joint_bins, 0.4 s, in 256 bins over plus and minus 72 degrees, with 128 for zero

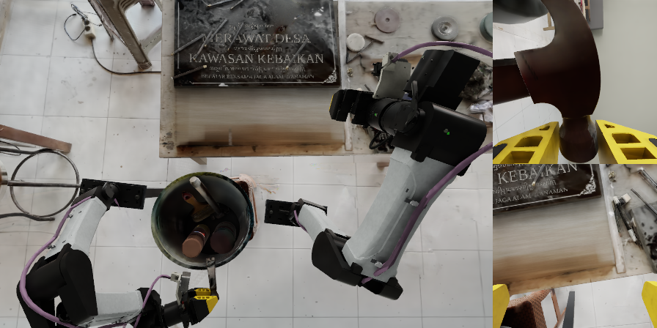R joints -12 77 99 -84 -7 -11, 276 -352 325, 48 1 -88, 0 -100 -2, 93. L joints -145 124 60 35 -76 -115, -256 -69 99, 39 -91 -11, -1 -13 99, 25. Camera 59 -98 817, 12 -3 -99, 11 -99 4

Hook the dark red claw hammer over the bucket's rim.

128 128 128 128 128 128 255 128 128 128 128 128 128 0
